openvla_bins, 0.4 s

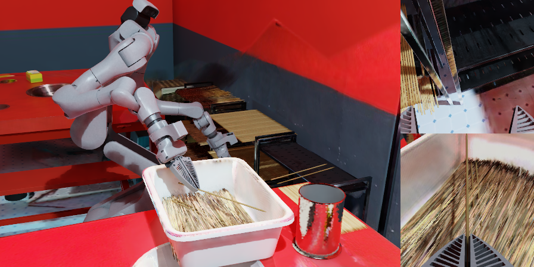R -16 170 1494, 53 83 -18, -67 28 -68, 3. L 189 198 2474, 52 79 33, 5 36 -93, 119. Base. Head -29 39. Camera 786, 0 -94 -34

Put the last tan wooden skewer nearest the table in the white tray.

124 156 139 138 119 146 0 128 128 128 128 128 128 252 128 128 128 128 128
